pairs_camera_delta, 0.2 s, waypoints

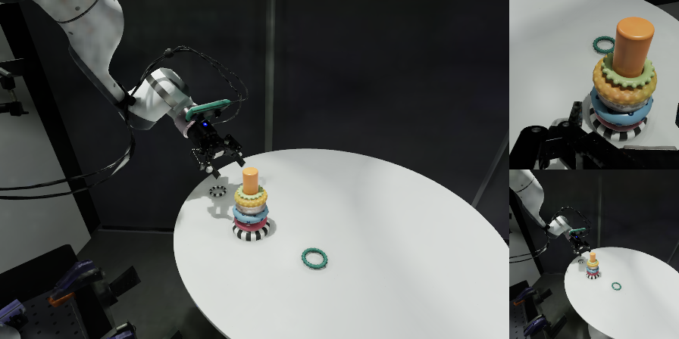R -63 6 725, 62 76 -22, -68 37 -64, 87. Camera 512, -2 -87 -49

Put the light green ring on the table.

position x=+7 y=+0 z=-15 rotation rx=+0.0 ry=+0.5 rz=+0.2 grip=+1
